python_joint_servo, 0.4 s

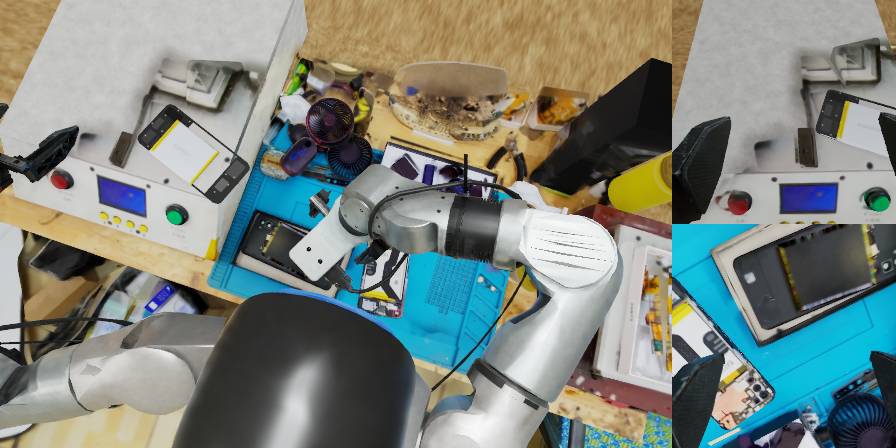R joints -105 -33 92 -20 29 22 55, 181 39 102, -16 20 -97, 45 89 11, 81. L joints 58 66 106 -14 -65 70 -47, 163 385 268, 85 0 -53, 0 -100 0, 82. Camera 88 7 702, 18 6 -98, 34 -94 0
right.servo_j([-1.832, -0.576, 1.599, -0.344, 0.515, 0.390, 0.961])
right.gripper.move(0.081)
left.servo_j([1.009, 1.159, 1.855, -0.243, -1.134, 1.230, -0.813])
left.gripper.move(0.082)

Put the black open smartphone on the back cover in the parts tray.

right.servo_j([-1.755, -0.731, 1.767, -0.458, 0.026, -0.031, 1.052])
right.gripper.move(0.082)
